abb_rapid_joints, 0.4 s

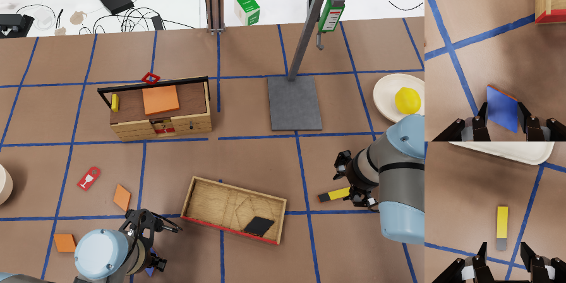R joints 76 -98 139 -132 -91 61, 359 -324 82, -1 0 -100, -97 -25 1, 52. L joints -102 -79 -158 -33 90 6, 201 195 16, -1 0 -100, -32 -95 0, 46. Camera 177 -12 798, 42 4 -91, -2 -100 -5
T_ROB_R: MoveAbsJ [76.2,-97.5,139.5,-132.3,-90.5,61.4], vmax, fine, tool0;
T_ROB_R: g_MoveTo 52.1;
T_ROB_L: MoveAbsJ [-102.0,-78.8,-157.8,-32.9,90.0,6.4], vmax, fine, tool0;
T_ROB_L: g_MoveTo 45.7;

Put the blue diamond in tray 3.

T_ROB_R: MoveAbsJ [75.4,-95.8,140.3,-135.0,-90.5,61.5], vmax, fine, tool0;
T_ROB_R: g_MoveTo 51.6;
T_ROB_L: g_MoveTo 6.1;
